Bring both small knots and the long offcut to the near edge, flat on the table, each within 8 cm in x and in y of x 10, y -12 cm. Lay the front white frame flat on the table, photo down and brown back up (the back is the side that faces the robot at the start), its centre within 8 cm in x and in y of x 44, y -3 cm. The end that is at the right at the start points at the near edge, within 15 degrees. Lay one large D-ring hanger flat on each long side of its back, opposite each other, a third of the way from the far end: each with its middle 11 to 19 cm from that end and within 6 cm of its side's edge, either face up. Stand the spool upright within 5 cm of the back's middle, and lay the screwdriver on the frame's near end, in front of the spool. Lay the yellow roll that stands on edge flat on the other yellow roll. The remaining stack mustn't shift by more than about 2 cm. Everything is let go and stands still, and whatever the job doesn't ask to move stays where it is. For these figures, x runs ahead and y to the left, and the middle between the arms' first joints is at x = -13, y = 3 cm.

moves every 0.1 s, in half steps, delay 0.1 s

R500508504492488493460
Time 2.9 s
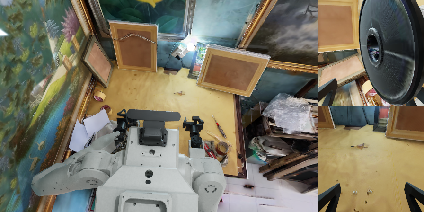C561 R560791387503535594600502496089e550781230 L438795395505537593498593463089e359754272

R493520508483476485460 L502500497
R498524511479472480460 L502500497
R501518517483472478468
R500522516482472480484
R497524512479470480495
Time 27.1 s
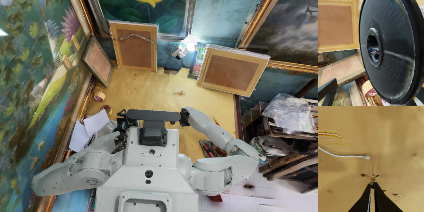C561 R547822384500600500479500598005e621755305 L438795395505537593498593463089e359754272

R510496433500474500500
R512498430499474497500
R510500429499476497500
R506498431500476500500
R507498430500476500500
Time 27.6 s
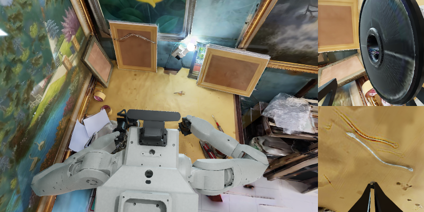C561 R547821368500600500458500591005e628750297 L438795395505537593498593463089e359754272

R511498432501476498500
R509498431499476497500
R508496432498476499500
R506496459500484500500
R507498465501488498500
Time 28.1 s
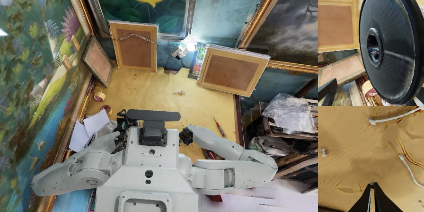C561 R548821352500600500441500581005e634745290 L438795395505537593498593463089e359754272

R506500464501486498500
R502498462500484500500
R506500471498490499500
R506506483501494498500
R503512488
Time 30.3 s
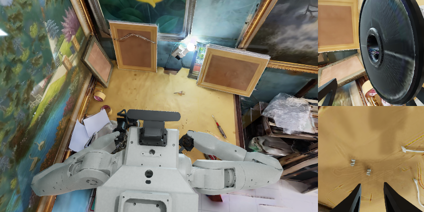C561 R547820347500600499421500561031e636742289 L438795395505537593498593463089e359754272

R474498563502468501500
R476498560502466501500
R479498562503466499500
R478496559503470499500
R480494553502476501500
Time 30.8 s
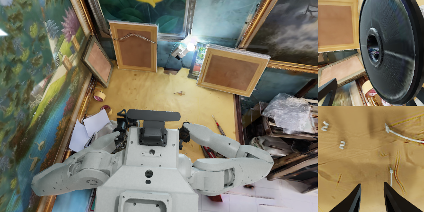C561 R541821360500600499406500535032e631747299 L438795395505537593498593463089e359754272

R484496542502480501500
R492496525503488499500
R493498519502490501500
R493498519500490500500
R494498522501490498500
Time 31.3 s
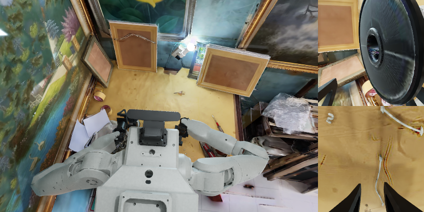C561 R539821366500600500403500524032e628748304 L438795395505537593498593463089e359754272

R491496523502490501500
R491496518502490501500
R494498517501492498500
R493498519501492498500
R493496515
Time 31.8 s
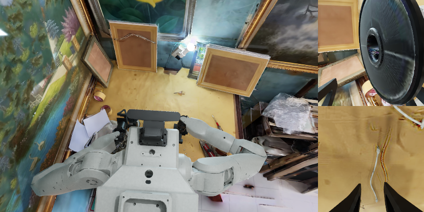C561 R538821370500600500401500515032e626749307 L438795395505537593498593463089e359754272

R497496510
R500498504
R500498504
R500498504
R500498504
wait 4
R501506498
R501510498
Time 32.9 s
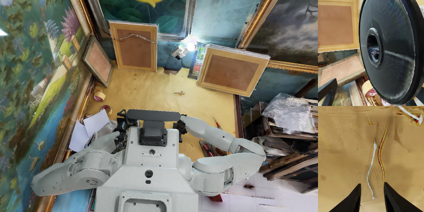C561 R537821371500600500401500514032e625749308 L438795395505537593498593463089e359754272

R500512496499502502500
R500514496
R500516496500504500500
R500516496
R498518492
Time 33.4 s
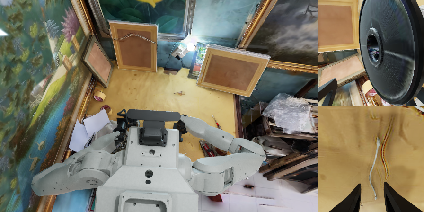C561 R538822372501600501401500515032e625749308 L438795395505537593498593463089e359754272

R498518492
R499514495
R499512495
R497516493
R499518495
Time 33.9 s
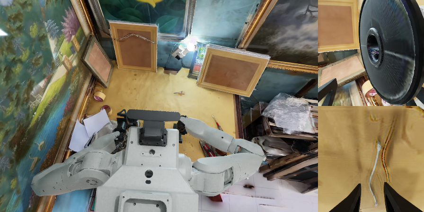C561 R538826372501600501401500515032e624751308 L438795395505537593498593463089e359754272

R499518495
R499518495
R499518495
R497518493
R500500500
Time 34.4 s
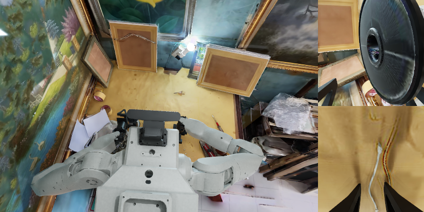C561 R538828372501600501401501515032e624751308 L438795395505537593498593463089e359754272

hold
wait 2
R501504498500500500495
R500502500500500500495
R500502500500500500495
R497502501502500501495
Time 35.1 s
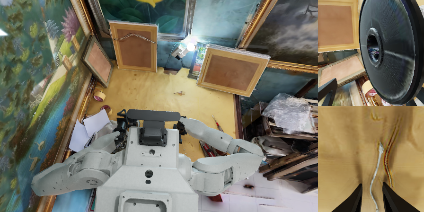C561 R539828372502600501401501515027e624751308 L438795395505537593498593463089e359754272

R497502498501500503495
R496502500501500503495
R496502500501500503495
R494502499501500503495
R494502499499500502495
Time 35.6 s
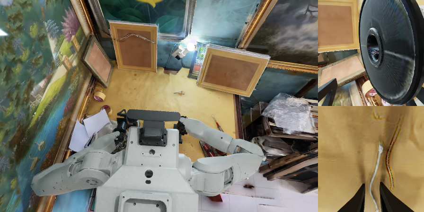C561 R539828372501600501401501516018e624751307 L438795395505537593498593463089e359754272

R495502497500500500495
R494502499500500500495
R492502498499500502495
R492502498501500503495
R492502498501500503495
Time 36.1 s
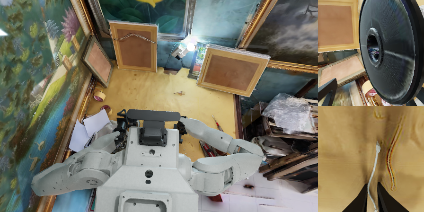C561 R539828372502600501401502516013e624751308 L438795395505537593498593463089e359754272

R492502498501500503495
R495502497499500502508
R495502497
R495502497
R497502498
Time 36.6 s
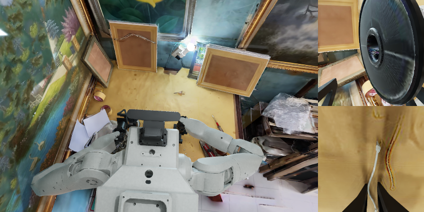C561 R539828372502600502401501516013e625751307 L438795395505537593498593463089e359754272

R495502497
R495502497
R497502498
R494502499
R495474485
R496446472
R502452450
R514478441
R517498433500504496500
R513502424
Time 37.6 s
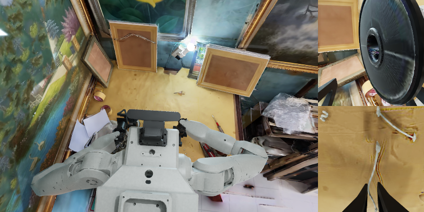C561 R537821362499600502401499517013e628748303 L438795395505537593498593463089e359754272

R510500425
R512496430498502499500
R512496433
R513498431
R511500455
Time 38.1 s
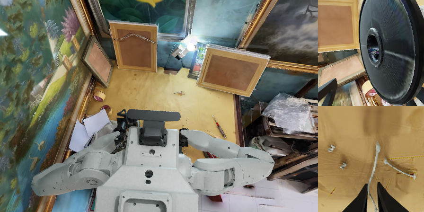C561 R537821345498600502402498518013e632746295 L438795395505537593498593463089e359754272

R509498461
R509498461499502497500
R509496461e509494470
R511500469e507498474
R508510475
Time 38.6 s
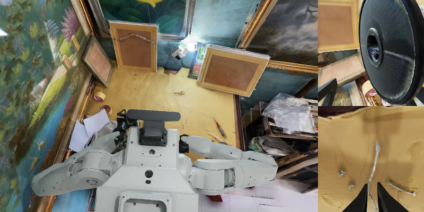C561 R537822336498600500402498518013e634744290 L438795395505537593498593463089e359754272

R509512485
R509512489
R510510492
R509512489
R507512488
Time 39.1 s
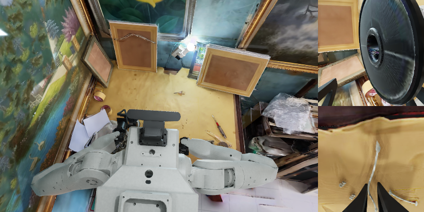C561 R537824334498600501402498518013e634745288 L438795395505537593498593463089e359754272

R508510491
R508506495499502497515
R507502500501502498515
R507500500501502498510
R508500498
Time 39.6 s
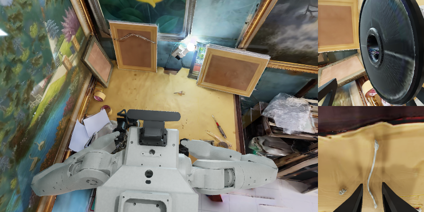C561 R537826333498600501402498519027e634745287 L438795395505537593498593463089e359754272

R508498498
R508498498
R505498499
R504500500
R504500500
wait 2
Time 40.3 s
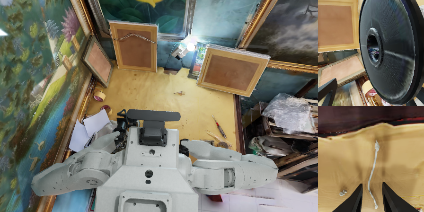C561 R538826333498600501402498519027e635744287 L438795395505537593498593463089e359754272

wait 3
R501454503
R504408505
R512404523505506503507
R524428545510510503507
R536456552508514502500
R536466552507514504500
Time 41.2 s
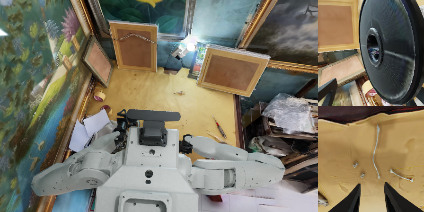C561 R543810338498600504403497525033e639737287 L438795395505537593498593463089e359754272

R538472558509516505500
R540474557509516505500
R540474557509516505500
R540472557510516503500
R539472559510518503500
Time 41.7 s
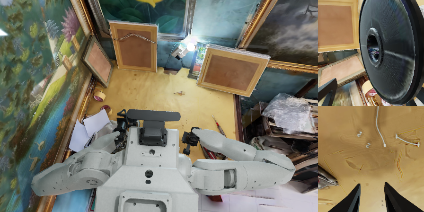C561 R551803351494599512408490538033e644727286 L438795395505537593498593463089e359754272

R539472559509516505500
R539474559509516505500
R542472558509516505500e509480493
R539472559509516505500
R537478550507516504500
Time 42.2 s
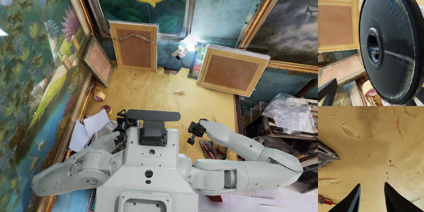C561 R560795366492597521414483548033e647721286 L438795395505537593498593463089e359754272

R535486539502516504500
R535474554507516504500
R538470560510516506500
R538470560510518506500
R540472557509518505500
